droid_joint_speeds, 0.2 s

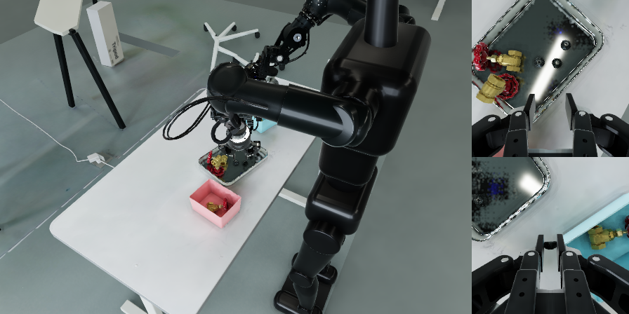R joints 89 -22 -32 81 -54 30 -13, 377 -155 100, 15 14 -98, 58 -81 -3, 17. L joints -96 14 38 -91 74 -19 2, 333 73 102, 13 -30 -95, -90 -44 1, 39. Camera -94 826 956, 36 -61 -70, -87 -49 -2

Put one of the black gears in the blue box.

[0.02, -0.24, -0.28, -0.45, -0.69, 0.42, 0.91, 1.00, 0.24, -0.60, -0.24, 0.55, 0.01, 0.13, 0.06, 0.54]
